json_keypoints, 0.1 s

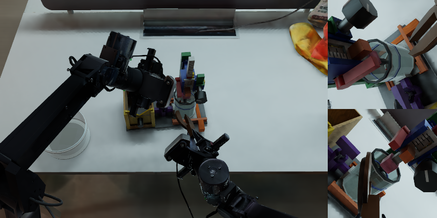R 339 -57 151, 92 30 -26, 39 -64 66, 14. L 440 30 214, 30 -64 -71, -79 26 -56, 45. Camera -4 -5 852, 51 4 -86, 6 -100 0
{"right": {"points": [229.1, -92.7, 181.9, 332.7, -46.3, 139.4, 346.0, -68.0, 161.6]}, "left": {"points": [403.9, 106.7, 299.1, 414.6, 38.5, 195.8, 465.4, 21.9, 232.1]}}

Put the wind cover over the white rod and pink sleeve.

{"right": {"points": [225.8, -88.3, 171.6, 336.6, -54.3, 138.9, 342.7, -64.7, 154.8]}, "left": {"points": [403.9, 106.6, 299.2, 414.9, 38.4, 196.1, 465.1, 22.0, 232.0]}}
